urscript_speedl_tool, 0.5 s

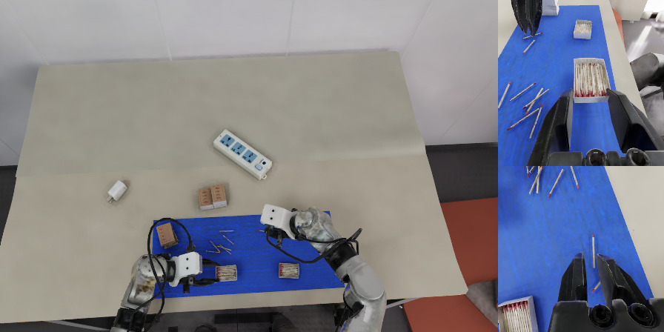R 65 986 291, -54 83 11, 23 1 97, 12. L -72 965 182, 88 48 5, 6 -1 -100, 32. Camera 1020, 1 90 44, 100 -1 0

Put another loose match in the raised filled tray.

speedl(in_tool([-0.009, 0.008, 0.005, -0.02, 0.00, 0.04]), a=5) # right
rq_move(214) # right
speedl(in_tool([0.000, 0.000, 0.000, 0.00, 0.00, 0.00]), a=5) # left
rq_move(161) # left
